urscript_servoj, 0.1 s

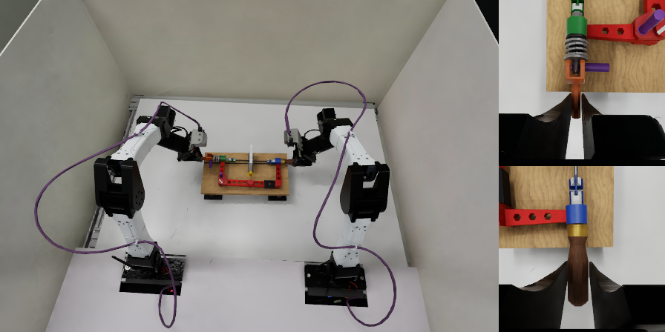R joints 6 119 96 -64 -45 -83, 393 -169 99, -2 71 -71, 100 2 -1, 26. L joints -3 111 87 -59 49 83, 382 182 112, 4 -76 -65, -100 -4 -2, 10. Camera -108 -23 984, 47 2 -88, 5 -100 0
servoj([0.1071, 2.0722, 1.6723, -1.1086, -0.7786, -1.4520]) # right
rq_move(178) # right
servoj([-0.0527, 1.9293, 1.5262, -1.0315, 0.8569, 1.4464]) # left
rq_move(224) # left

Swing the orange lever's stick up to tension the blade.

rq_move(214) # right
servoj([-0.0927, 1.9165, 1.5108, -1.0115, 0.7107, 1.3995]) # left
rq_move(255) # left
